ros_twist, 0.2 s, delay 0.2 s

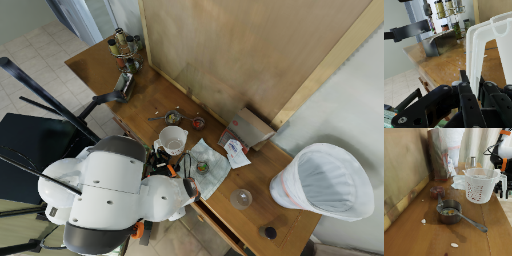R 152 238 60, -50 86 0, 84 49 -25, 13. Camera 381 -52 909, -6 45 -89, 99 15 1

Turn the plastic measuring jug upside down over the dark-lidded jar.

twist: {linear: {x: 0.042, y: -0.040, z: 0.221}, angular: {x: 0.10, y: -0.18, z: -0.06}}
gripper: {position: 0.000}
